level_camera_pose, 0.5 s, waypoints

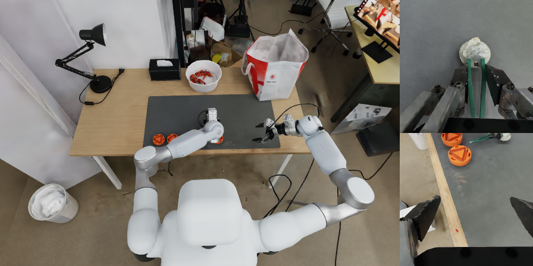R 280 1137 665, -70 67 24, 33 0 94, 88. L 53 1229 831, -1 71 71, 100 0 2, 24. Camera 1262, -1 86 51, 100 1 0
R570784416430567524533500594088 L513807458499571571600500502024

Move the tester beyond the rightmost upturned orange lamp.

L521808458499570571600500502016
